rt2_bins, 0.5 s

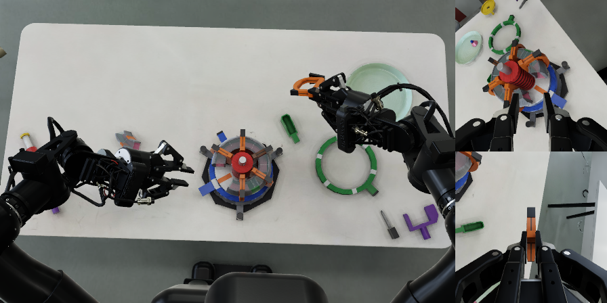R 503 -142 309, 47 56 -68, 73 19 66, 12. L 313 131 275, 2 -73 -69, -83 37 -41, 29. Camera 140 29 1358, 21 1 -98, 5 -100 0

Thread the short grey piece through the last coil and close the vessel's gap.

0 127 175 126 154 134 121 255 144 142 116 125 142 160 168
